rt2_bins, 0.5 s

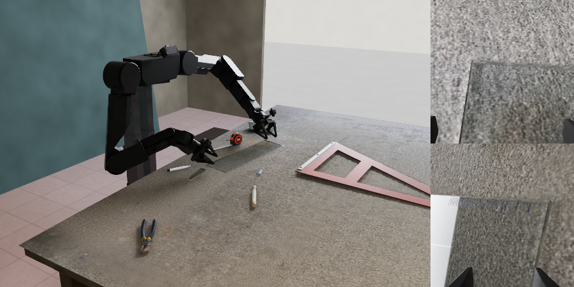R 311 30 54, 61 54 -58, 13 -79 -59, 38. L 373 474 48, 71 -18 -68, -14 -98 12, 84. Camera 1326 -1475 791, -52 78 -34, 83 56 0

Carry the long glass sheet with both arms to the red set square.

0 129 131 115 128 129 128 158 130 124 115 127 128 128 37
